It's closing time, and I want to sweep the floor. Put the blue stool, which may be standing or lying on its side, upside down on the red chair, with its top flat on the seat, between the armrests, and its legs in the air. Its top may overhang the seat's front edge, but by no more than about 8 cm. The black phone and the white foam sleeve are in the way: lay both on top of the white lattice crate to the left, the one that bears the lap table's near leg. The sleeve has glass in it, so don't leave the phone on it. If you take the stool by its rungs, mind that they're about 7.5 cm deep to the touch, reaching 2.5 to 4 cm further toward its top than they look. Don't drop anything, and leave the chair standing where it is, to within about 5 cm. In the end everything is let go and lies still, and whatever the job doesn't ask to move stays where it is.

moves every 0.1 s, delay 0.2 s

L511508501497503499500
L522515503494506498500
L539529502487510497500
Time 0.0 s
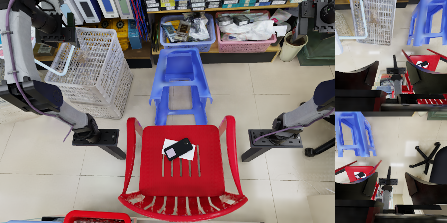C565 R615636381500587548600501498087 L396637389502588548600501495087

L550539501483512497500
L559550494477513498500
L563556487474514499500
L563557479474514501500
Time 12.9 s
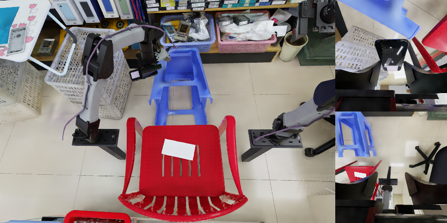C565 R615636381500587548600501498087 L456706403496600494531496405071

L424477543500521502490
L422484540499521502490
L419494533497521503490
L417501529496521503490
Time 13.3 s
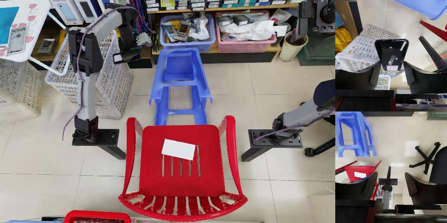C565 R615636381500587548600501498087 L432694424500600502518502402071

L415508523494521503490
L415512519494521503490
L415518513494521502490
L416524507493520501490
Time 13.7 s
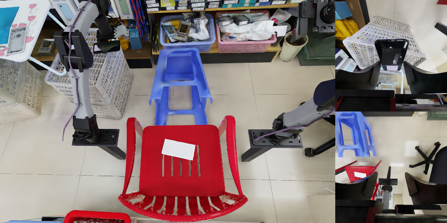C565 R615636381500587548600501498087 L405690436500600506506506400071

L431537501492518500490
L445548499492516499490
L471553499493513499490
L488555502495511499490
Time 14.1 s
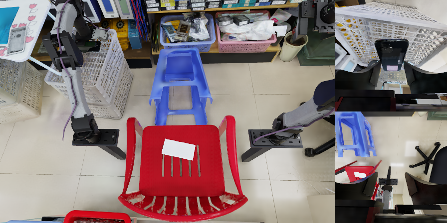C565 R615636381500587548600501498087 L380692440499600505496505400071

L500550506497508499490
L501543508499506500490
L501531509500505500490
L501524507500504500490
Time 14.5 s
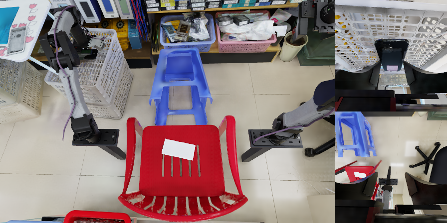C565 R615636381500587548600501498087 L372703437500600499489499401071

L501519506499504500490
L502518503498504499490
L502517502497504499490
L502517502497504499490
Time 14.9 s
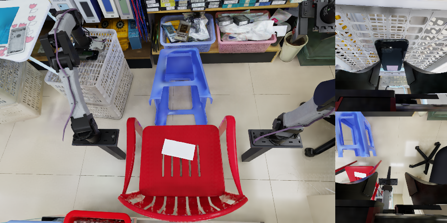C565 R615636381500587548600501498087 L372707439499600501488501401071

L502516502498503499490
L502510502
L501502504
L502498503
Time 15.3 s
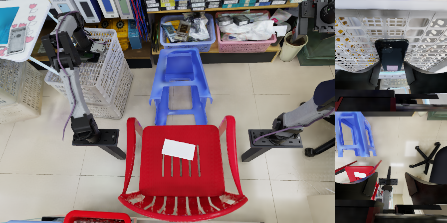C565 R615636381500587548600501498087 L372711438500600498486498401071

L502498501
L502498501
L501498501
L501498501
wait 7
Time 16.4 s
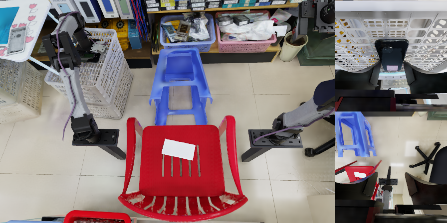C565 R615636381500587548600501498087 L372712439500600499485499401071

L500499500500500500516
L500499500500500500516
L500499499499500500515
L500501498
L501502497
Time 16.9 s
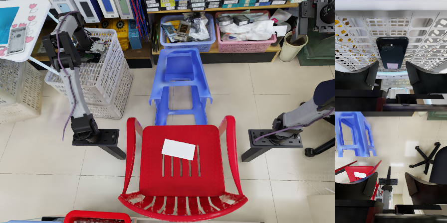C565 R615636381500587548600501498087 L372711440500600500485500401085

L501504495
L501505494
L501505494
L500505495
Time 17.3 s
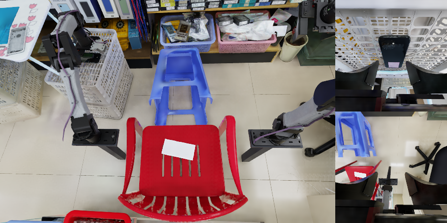C565 R615636381500587548600501498087 L372710441500600501485501401086

L500505496
L500504497
L500504498
L500503499
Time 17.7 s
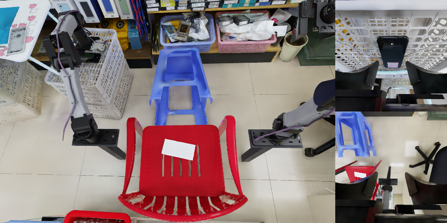C565 R615636381500587548600501498087 L372710440500600500485500401086

hold
hold
hold
L499487500
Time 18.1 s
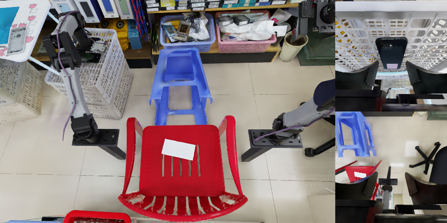C565 R615636381500587548600501498087 L372711439500600499485499401086

L499474500
L499459500
L500451498
L517457513508498502500
L534466528515496505500
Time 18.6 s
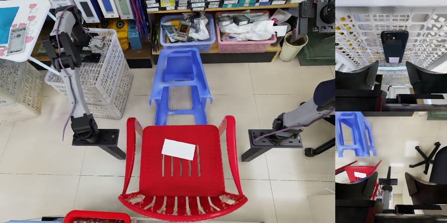C565 R615636381500587548600501498087 L372702442500600502485502401086

L559480535519494504500
L571474548527493505500
L575472541528491503500
L574471534527488500500
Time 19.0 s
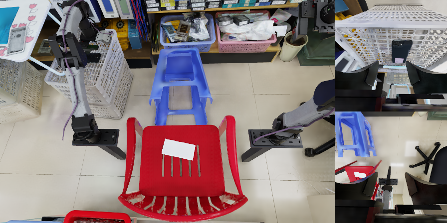C565 R615636381500587548600501498087 L386700447499600507483507402086

L570479515521487498500
L569487502517488497500
L566493486511489498500
L565495478508490498500
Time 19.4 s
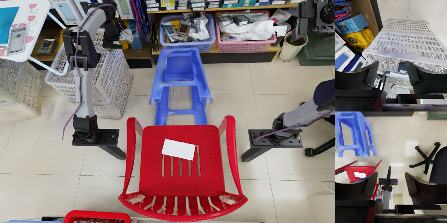C565 R615636381500587548600501498087 L414702450499598519486518403086

L560496470505490499500
L556497462502491500500
L549498452499491502500
L545499446497492503500
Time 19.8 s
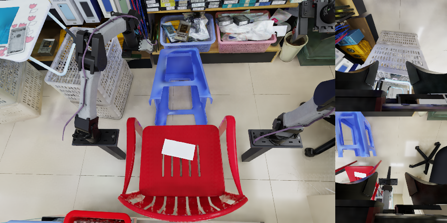C565 R615636381500587548600501498087 L437709436498599513488513402086

L538498437495493506500
L533497431493493508500
L526494424492494510500
L521492421492495512500
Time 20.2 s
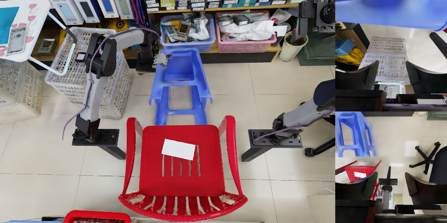C565 R615636381500587548600501498087 L454716416492600502489501401086

L516489418493495514500
L514488416493496516500
L513486415496497516500
L513486414497498516500
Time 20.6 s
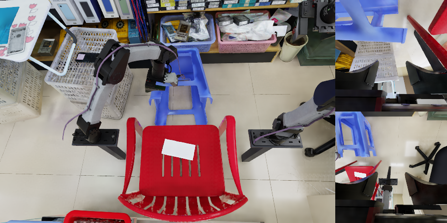C565 R615636381500587548600501498087 L463720389479597490488487402086

L515491415501498514500
L518494416503498511500
L524504419506498505500
L529511422507497500500
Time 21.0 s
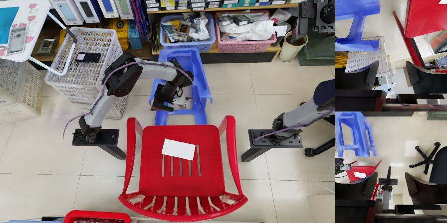C565 R615636381500587548600501498087 L471720362464593490483484403086

L536521429507497493500
L545530435506496486500
L556535441504496478500
L565535443503496473500
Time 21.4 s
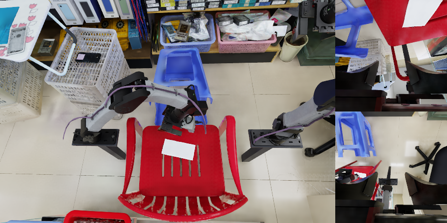C565 R615636381500587548600501498087 L480722339463593499477489403086

L570532449501496470500
L571530453499496469500
L554531470498495476500
L539532483498495482500
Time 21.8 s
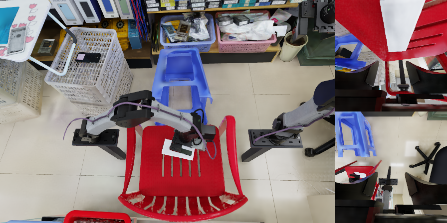C565 R615636381500587548600501498087 L494732320481598503473498404086

L526523494498495488500
L519513497498496491500
L515504499498496493500
L512501500498496494500
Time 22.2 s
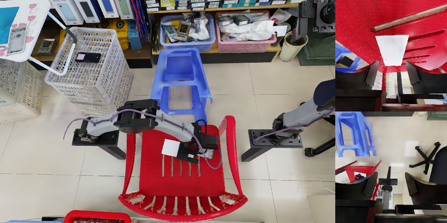C565 R615636381500587548600501498087 L504742311497600502473501404086

L510501499498497495500
L510501500498497495500
L508501499499498496500
L505500499499498497500
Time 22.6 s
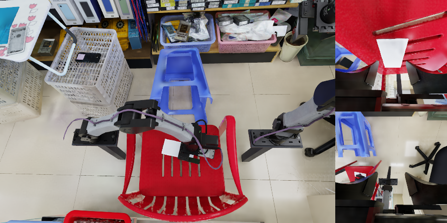C565 R615636381500587548600501498087 L506742311500600501475501403086

hold
hold
L497499501
L497499501
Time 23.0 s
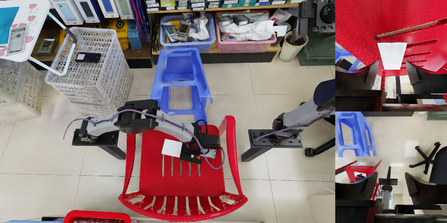C565 R615636381500587548600501498087 L508743310503600500476501403086

L498499501
L500497501
L500497501
L500497501
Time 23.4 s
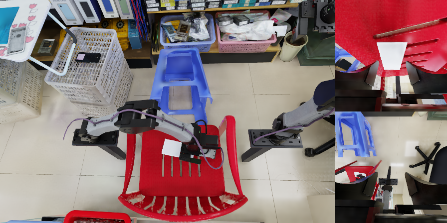C565 R615636381500587548600501498087 L507743310503600500476501403086

L500497501
L501497501
L501497501
L501497501
L501497501
L501497501
L501497501
L501497501
L501498500
L501498500
L501498500
L503504500500501501500
L505511501500501502500
L505511501
L502512501
L494517501500501505500
L492518501500501505500
L492518501500501505500
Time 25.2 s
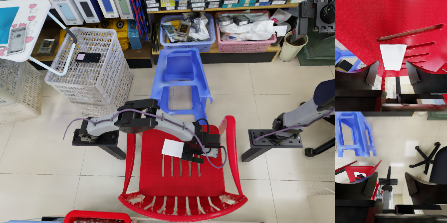C565 R615636381500587548600501498087 L510742310505600500477501403086

L492518501500501505500
L493516500500501505500
L495510500500501503500
L499503500
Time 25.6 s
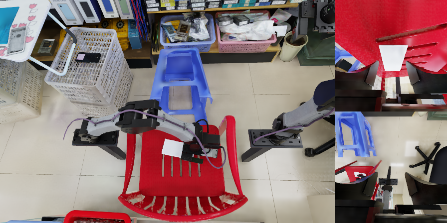C565 R615636381500587548600501498087 L509744311503600500477501403086

hold
hold
hold
hold
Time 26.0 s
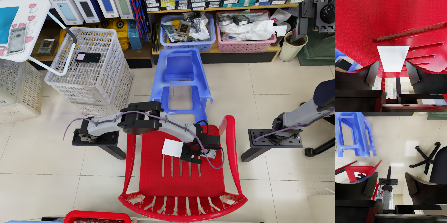C565 R615636381500587548600501498087 L508746311501600500476500403086

hold
L500502500500500500500
L500505500500500501500
L501505500
L500508500
L497511500
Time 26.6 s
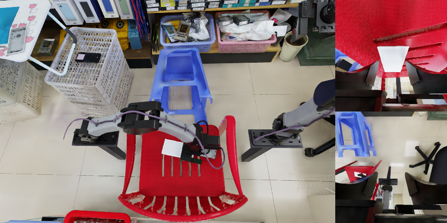C565 R615636381500587548600501498087 L509746311501600500476500403086

L495510500
L497511500501500502500
L498511500
L499510500
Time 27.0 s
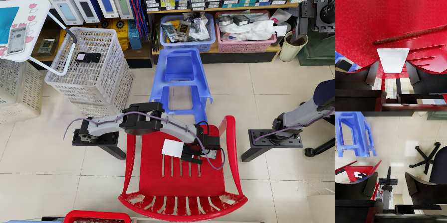C565 R615636381500587548600501498087 L509748311500600500476500403086

L498510500501500502500
L498513500
L497513500
L500500500500500500500
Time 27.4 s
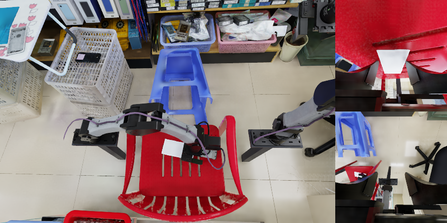C565 R615636381500587548600501498087 L509749311499600500476500403086

hold
hold
hold
L500501500500500500460
L500501500500500500460
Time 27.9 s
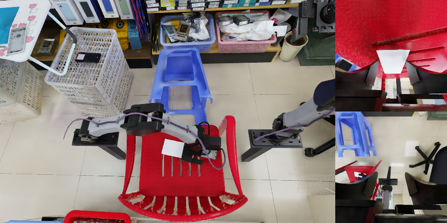C565 R615636381500587548600501498087 L509749311499600500476500403086

L500501501501500500460
L499501500501500500460
L499501500501500500460
L499501500500500500476
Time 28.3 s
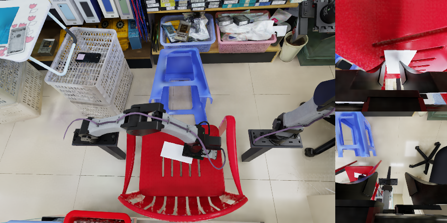C565 R615636381500587548600501498087 L509749311499600500476499403033

hold
hold
hold
hold
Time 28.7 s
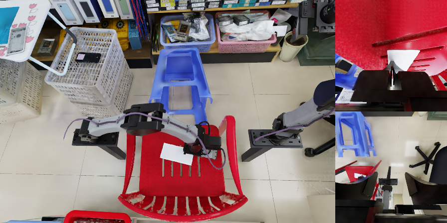C565 R615636381500587548600501498087 L509749311499600500476499403000

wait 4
L499501500501500500540
L499501500501500500540
L499501499500500500540
L499501498499500500540
L499501497499499500540
L499501495498500500527
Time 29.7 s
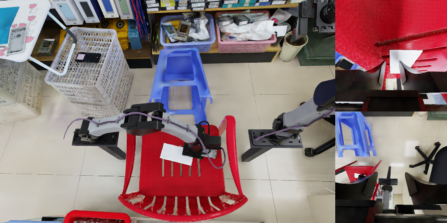C565 R615636381500587548600501498087 L509749312499600501476501403042

L499501493498500501508
L499501494
L499501494
L499501493
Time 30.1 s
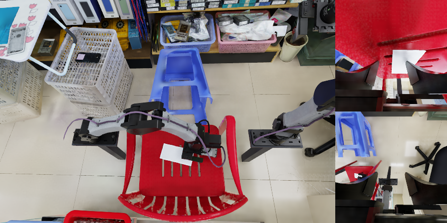C565 R615636381500587548600501498087 L509749313499600502477502403085

L499501493
L499501494
L499501494
L499501494
L499501495
L499501496
hold
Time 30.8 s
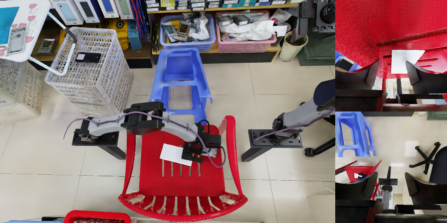C565 R615636381500587548600501498087 L509749313499600501477501403085

L500500503
L500500503
L500500503
L500500503
L500500503
L500500503
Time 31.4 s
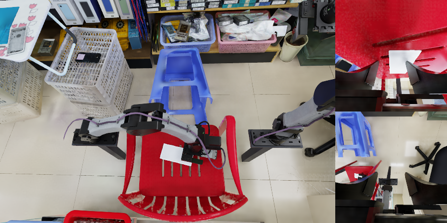C565 R615636381500587548600501498087 L509749311499600499476499403085

L500500503
L500500503
L500500502
L500494502501500499500
L500489501501500498500
L500489501
L500489502
L500489502
L500489502
L500489502
L500489502
L501489502
L504490501
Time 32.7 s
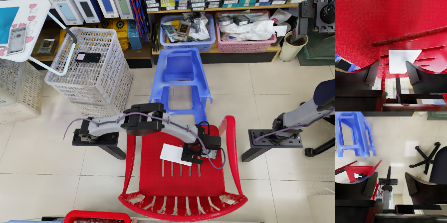C565 R615636381500587548600501498087 L509749311498600499477499403085

L508490501500501496500
L509490500500501496500
L508492500500501497500
L506496500
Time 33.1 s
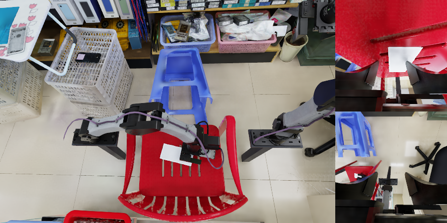C565 R615636381500587548600501498087 L507748311497600499477499403085

L503500501
L503501500
L503501500
L503501500
L503501501
L503501501
L502501500
hold
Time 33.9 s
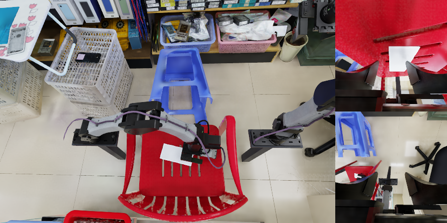C565 R615636381500587548600501498087 L508746311499600499477499403085

L499502500
L499502501
L499502501
L499502500
L498502500
L496503495
L493504491
L491505487501501500500
L488506483
L486506481
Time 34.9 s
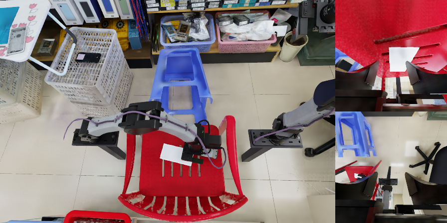C565 R615636381500587548600501498087 L509746310501600499476499403085

L489503481500500500500
L493500488
L495498493
L497497496500497499500
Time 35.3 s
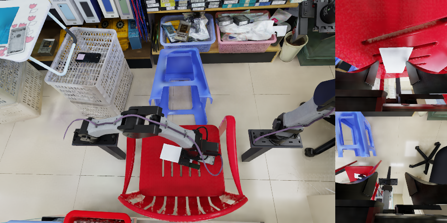C565 R615636381500587548600501498087 L506748305499600500472500404085

L497496497500497499500
L497496497500497499500
L497496497
L499496497
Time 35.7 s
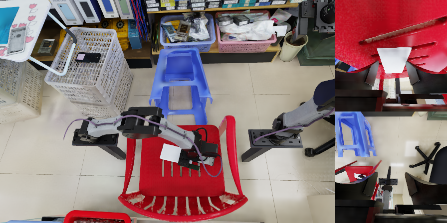C565 R615636381500587548600501498087 L505749305500600500472500404085

L501496498
L502497499
hold
hold
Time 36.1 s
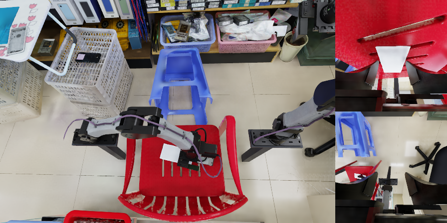C565 R615636381500587548600501498087 L505748304500600500474500403085

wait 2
L500503500
L500506500500500501500
L500506500
L500509500
L500512500500500502500
L500512500
L500514500
L499518500500500503500
L498518501500500503500
L497521501501500504500
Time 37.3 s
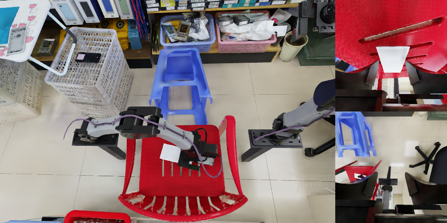C565 R615636381500587548600501498087 L505748304501600500474500403085

L494526501501500505500
L494525501501500505500
L492527501501500506500
L493526501500500505500
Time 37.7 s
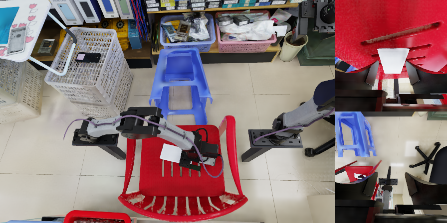C565 R615636381500587548600501498087 L507748304502600500474500403085

L493526501500500505500
L491526501500500505500
L500500500500500500500
hold
